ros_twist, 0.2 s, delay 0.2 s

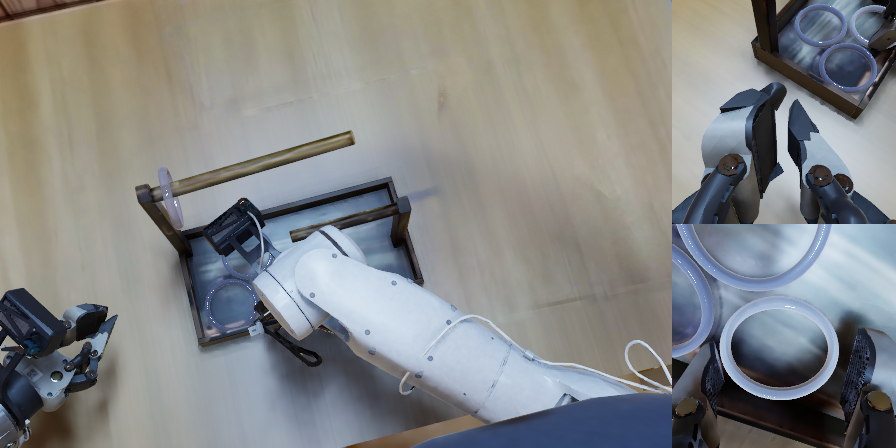R 411 65 18, 21 13 -97, 49 -87 -1, 74. L 390 275 128, 57 -70 -43, -77 -63 0, 1. Camera 194 47 1024, 27 -6 -96, -20 -98 0

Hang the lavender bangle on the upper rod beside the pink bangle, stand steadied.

right_twist: {linear: {x: 0.003, y: -0.002, z: 0.007}, angular: {x: 0.02, y: -0.01, z: 0.00}}
right_gripper: {position: 0.054}
left_twist: {linear: {x: 0.000, y: 0.000, z: 0.000}, angular: {x: 0.00, y: 0.00, z: 0.00}}
left_gripper: {position: 0.001}
